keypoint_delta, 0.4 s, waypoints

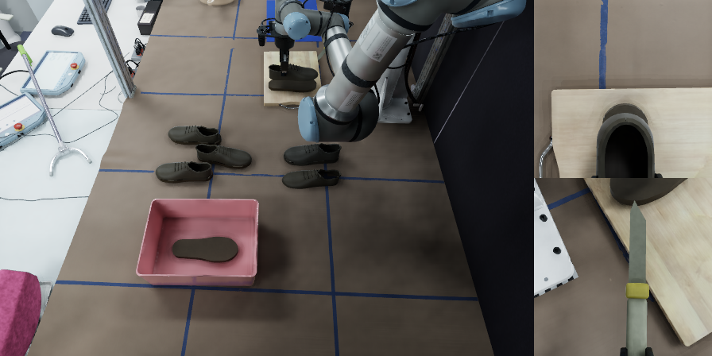R 276 929 1365, -13 97 -22, -87 0 50, 18. L 60 923 1163, 0 100 0, 0 0 100, 48. Camera 1031, 0 82 57, 100 1 0

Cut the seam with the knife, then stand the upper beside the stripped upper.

R500500500485500509515500492 L496504469504501459495501540
